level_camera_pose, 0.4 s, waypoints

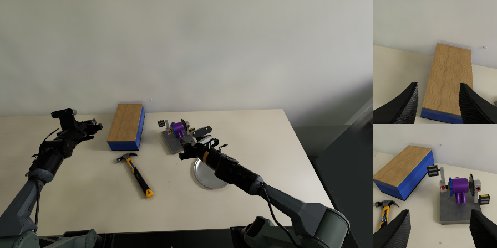R 12 594 416, -48 44 76, 87 13 47, 61. L -400 568 483, -8 48 87, 98 -12 16, 41. Camera 895, 0 77 64, 100 0 0
R503649354452544576587513547061 L400642371492548587598488516041

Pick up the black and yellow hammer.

R489654359452549573586511549060 L399646384493555583598488516040
